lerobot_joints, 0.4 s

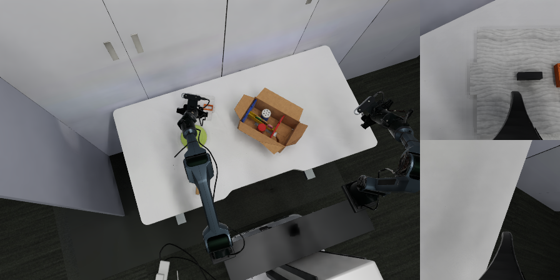R joints -33 83 -35 13 12 -73, 287 -472 244, 49 -27 -83, 38 -79 48, 54. L joints -5 153 -114 -37 23 55, 605 209 67, 53 -28 -80, -47 -88 0, 43. Camera 48 321 1455, 26 -9 -96, -32 -95 0
{"right_j1.pos": -32.7, "right_j2.pos": 83.0, "right_j3.pos": -35.4, "right_j4.pos": 12.8, "right_j5.pos": 11.8, "right_j6.pos": -73.5, "right_grip.pos": 54, "left_j1.pos": -4.7, "left_j2.pos": 153.3, "left_j3.pos": -114.3, "left_j4.pos": -37.5, "left_j5.pos": 22.6, "left_j6.pos": 55.2, "left_grip.pos": 43}

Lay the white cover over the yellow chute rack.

{"right_j1.pos": -32.7, "right_j2.pos": 83.0, "right_j3.pos": -35.4, "right_j4.pos": 12.8, "right_j5.pos": 11.8, "right_j6.pos": -73.5, "right_grip.pos": 54, "left_j1.pos": -5.9, "left_j2.pos": 162.3, "left_j3.pos": -128.1, "left_j4.pos": -30.0, "left_j5.pos": 26.0, "left_j6.pos": 46.3, "left_grip.pos": 42}
